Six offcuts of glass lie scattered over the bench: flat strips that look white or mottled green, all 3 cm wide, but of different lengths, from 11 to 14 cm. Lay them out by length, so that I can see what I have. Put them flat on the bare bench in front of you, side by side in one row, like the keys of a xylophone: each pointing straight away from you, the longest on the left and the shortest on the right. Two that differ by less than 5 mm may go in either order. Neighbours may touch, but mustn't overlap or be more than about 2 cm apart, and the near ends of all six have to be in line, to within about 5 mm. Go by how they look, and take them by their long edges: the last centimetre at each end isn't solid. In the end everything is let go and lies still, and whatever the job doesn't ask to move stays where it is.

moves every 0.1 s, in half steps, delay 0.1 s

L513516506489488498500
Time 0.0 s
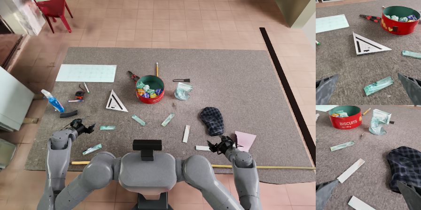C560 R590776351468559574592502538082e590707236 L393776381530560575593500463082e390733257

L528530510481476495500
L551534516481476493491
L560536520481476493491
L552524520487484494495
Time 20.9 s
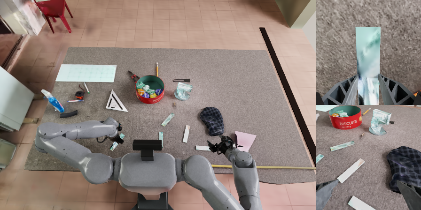C560 R590776351468559574592502538082e590707236 L433811356500600500584500445026e382697325

L575502512500486500490e548494569
L550502506500492500490e535494549
L546502509500494502490
L558504509500486500490
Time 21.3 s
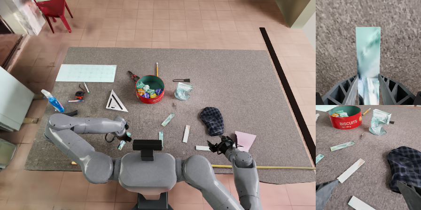C560 R590776351468559574592502538082e590707236 L445811358500600500588500453026e389697336

L575504510500486500490
L549504504500492500490
L550504506500492500490
L560506508498484500490
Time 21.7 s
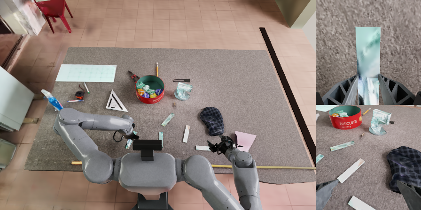C560 R590776351468559574592502538082e590707236 L456811360500600500592500462026e397698344

L577506512500486498490
L550506508500492500490
L550508506500490500490
L562510508500486500490
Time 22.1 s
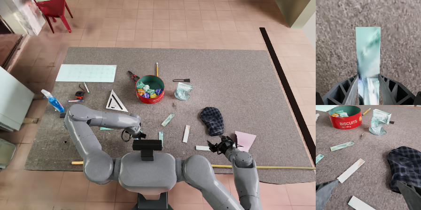C560 R590776351468559574592502538082e590707236 L469812362500600500596500472026e407701351

L575510510500486500490
L550508506500490500490
L550510506500490498490
L560516506500486500490
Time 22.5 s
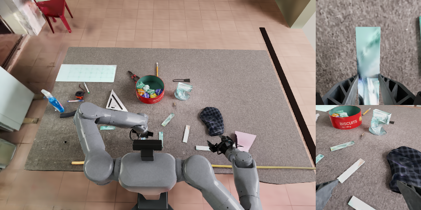C560 R590776351468559574592502538082e590707236 L479813364500600500598500480026e415705355

L574518508500484500490
L549514504498490500490
L545524505500490500490e531544501
L552536508500484500490e538560498
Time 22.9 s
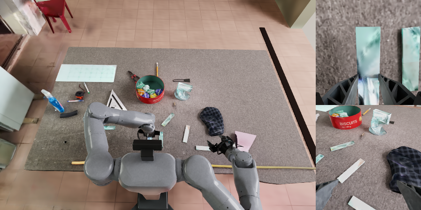C560 R590776351468559574592502538082e590707236 L490816366500600500599500489026e424710358

L565544499498482498490
L538528500498490498490
L516520497
L502520500
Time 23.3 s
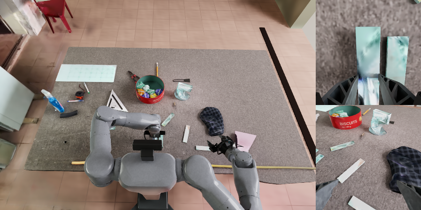C560 R590776351468559574592502538082e590707236 L499823368500600500600500498026e431719357

L501520496e496528490
L499516494e494528489
L501510494
L500506498
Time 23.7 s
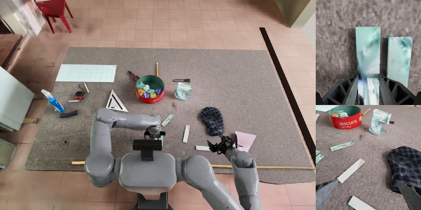C560 R590776351468559574592502538082e590707236 L499825367500600500600500498026e431722356

L500502500500500500514
L500502498500500500510
L500502498500500500506
hold
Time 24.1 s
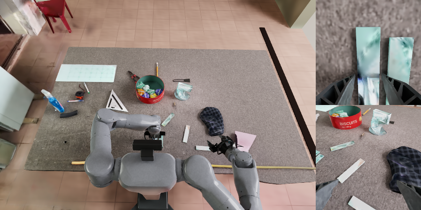C560 R590776351468559574592502538082e590707236 L499826367500600500600500498036e431722356

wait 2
L500482500
L500464500
L479444510500516500515
L454436516500534500515e447460499
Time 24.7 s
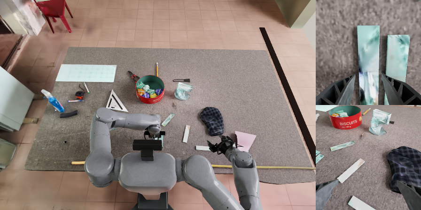C560 R590776351468559574592502538082e590707236 L498820366500600499600500493041e428720356

L464460516502522500508e459476497
L489486508
hold
hold
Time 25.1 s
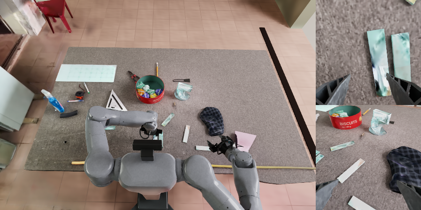C560 R590776351468559574592502538082e590707236 L493815368500600499599500483050e423716356

hold
L479492506500516500500
L457486511500532500500
L436486519502532502500
L428488520502530502500
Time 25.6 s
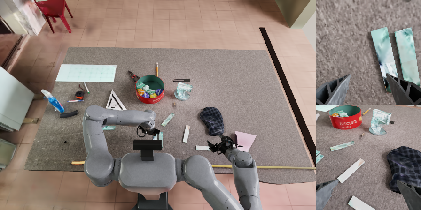C560 R590776351468559574592502538082e590707236 L487813370501600500594499466050e418713355

L438490514500522500500
L438492516500522500500
L434494517500526502500
L438496514500522502500
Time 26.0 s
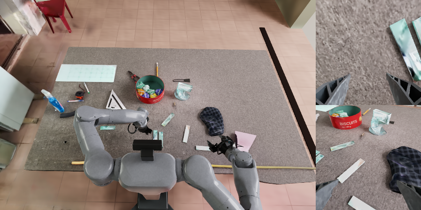C560 R590776351468559574592502538082e590707236 L475811373501600500587499451050e410709352

L439496514500522500500
L432496515498526500500
L438498514498522502500e476468488
L438500516500520502500e480462489
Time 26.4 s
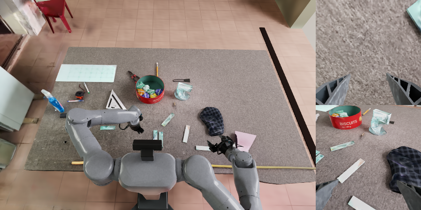C560 R590776351468559574592502538082e590707236 L463811376501600499576499436050e402706348

L429498522502526502500
L434500517500522502500
L436502515500520502500e488462492
L432502515500526500500e498450498
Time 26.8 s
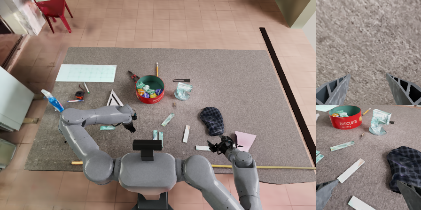C560 R590776351468559574592502538082e590707236 L451811379501600500564499423050e398701345

L432500519501522504500
L434502519501522504500
L432506519500526500500
L436504517500522502500e504468501
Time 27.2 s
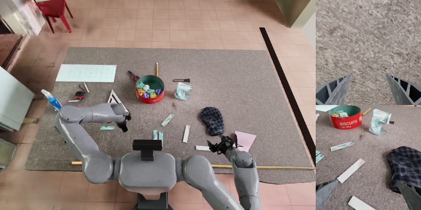C560 R590776351468559574592502538082e590707236 L439812382501600500548499412050e398694344

L434506517500522502500e509472503
L430508520502528502500
L434510517502522502500
L438514514500522502500
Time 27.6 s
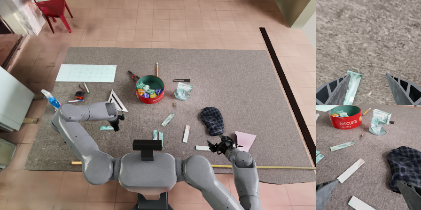C560 R590776351468559574592502538082e590707236 L426813385501600500531500405050e398690344

L440516516500522502500
L444518515500520502500
L465512508498512502500
L474516504498510502500
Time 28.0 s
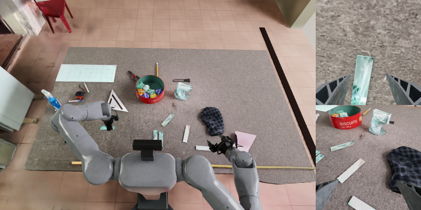C560 R590776351468559574592502538082e590707236 L416816388500600500517500401050e398690344

L481520505500512500500
L478522502500510500500
L482518501500508500500
L484514503500508502500
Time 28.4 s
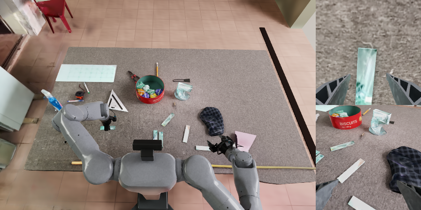C560 R590776351468559574592502538082e590707236 L412820389501600500509500400050e399692345

L488512502500506502500
L490510502500506500500
L490510502
L490508502498504502500
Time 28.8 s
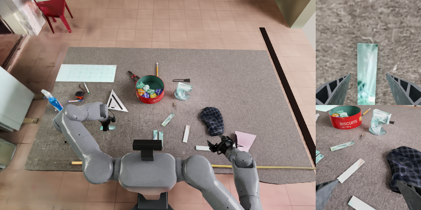C560 R590776351468559574592502538082e590707236 L410822390500600501505501400050e399694346

L490510502498506502500
L494506501
L496504499
hold
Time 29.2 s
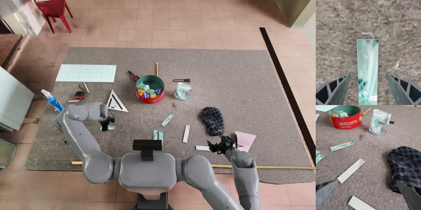C560 R590776351468559574592502538082e590707236 L409823390500600500502500400050e400695346

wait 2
L496510503500500500493
L492518503500500500493
L494516501
L500508502
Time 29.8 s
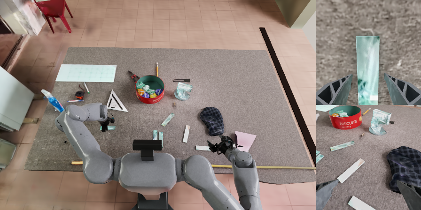C560 R590776351468559574592502538082e590707236 L407825390499600499502500400043e400697347

L502504502
L502502502
L502502502502500500472
L502502502502500500472
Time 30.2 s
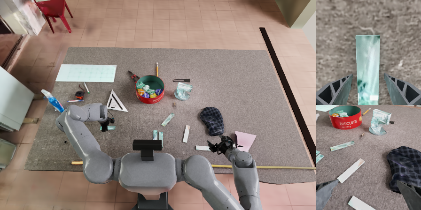C560 R590776351468559574592502538082e590707236 L407826390499600500502500400037e401697347

L502500498500500500484
L502500498500500500490
L502500498500500500490
L500500500500500500490
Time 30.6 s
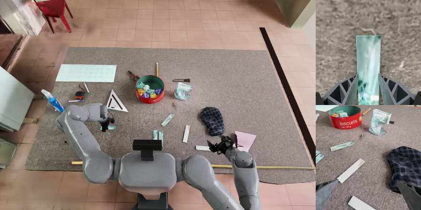C560 R590776351468559574592502538082e590707236 L407826390499600500502501400026e400697347

L500482500
L500464500
L520444501502484500490
L544436495502466500490
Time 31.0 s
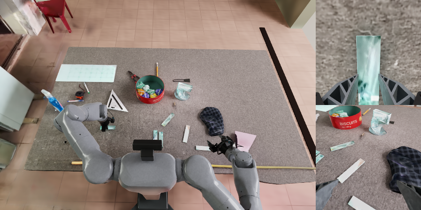C560 R590776351468559574592502538082e590707236 L408822389499600500504500400026e399694346

L538458500502478498490
L515482508
L499496504
L499498504
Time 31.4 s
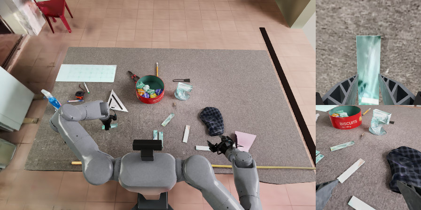C560 R590776351468559574592502538082e590707236 L413815389500600500516500401026e398690344

L499498504
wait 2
L528492495500484500490
L555486487500468500490
L574486484500472498490
L574490484500476498490
L576492481500478500490
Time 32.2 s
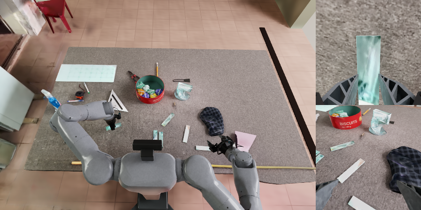C560 R590776351468559574592502538082e590707236 L423813387499600500535500406026e397689344

L552496485500488500490
L552496485500488498490
L560496484500478500490
L578496479500478498490e523504518
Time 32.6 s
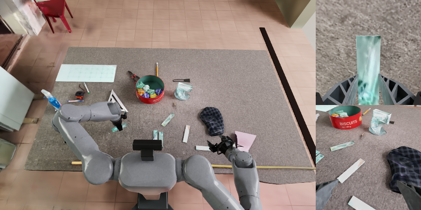C560 R590776351468559574592502538082e590707236 L434811384499600501548501412026e398691345

L552500485498488498490e528492520
L547498488500488500490
L559498486500480500490
L577498477498480498490e536502524
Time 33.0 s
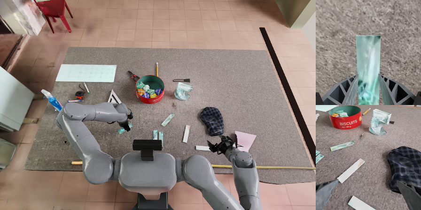C560 R590776351468559574592502538082e590707236 L446811382499600501560501420026e402691348

L552500485500488500490e536490522
L547500488502488502490
L558500484500480502490
L578500479498480498490
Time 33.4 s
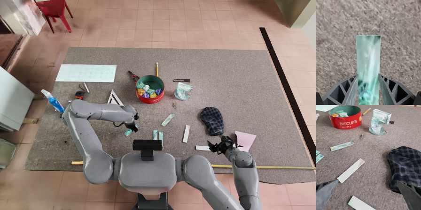C560 R590776351468559574592502538082e590707236 L457811379499600501571501429026e408692352

L553502487500488498490
L549504488500488500490e539498518
L560504482500480500490e548500520
L572502482500478500490
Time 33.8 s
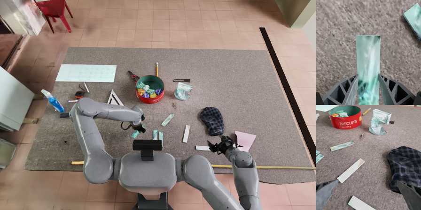C560 R590776351468559574592502538082e590707236 L469811376500600500579500439026e416693355

L549502488500488500490
L551504488500488500490
L562506486500478500490
L578506479500478500490
